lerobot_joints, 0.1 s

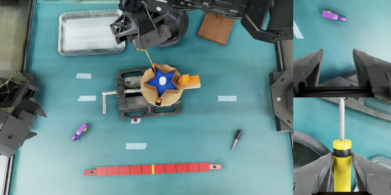R joints -22 43 -35 7 88 -137, 175 27 83, -14 -6 -99, -41 91 0, 22. L joints -23 -37 45 0 66 0, -87 266 182, -11 -23 -97, -92 39 1, 40. Camera -139 0 674, 23 2 -97, 0 -100 -2
{"right_j1.pos": -21.8, "right_j2.pos": 43.3, "right_j3.pos": -34.7, "right_j4.pos": 6.9, "right_j5.pos": 87.6, "right_j6.pos": -136.9, "right_grip.pos": 28, "left_j1.pos": -22.7, "left_j2.pos": -36.9, "left_j3.pos": 45.2, "left_j4.pos": -0.4, "left_j5.pos": 66.4, "left_j6.pos": -0.3, "left_grip.pos": 52}

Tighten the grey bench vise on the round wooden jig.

{"right_j1.pos": -21.7, "right_j2.pos": 43.1, "right_j3.pos": -34.7, "right_j4.pos": 7.0, "right_j5.pos": 87.6, "right_j6.pos": -137.1, "right_grip.pos": 0, "left_j1.pos": -22.7, "left_j2.pos": -36.9, "left_j3.pos": 45.2, "left_j4.pos": -0.4, "left_j5.pos": 66.4, "left_j6.pos": -0.3, "left_grip.pos": 52}
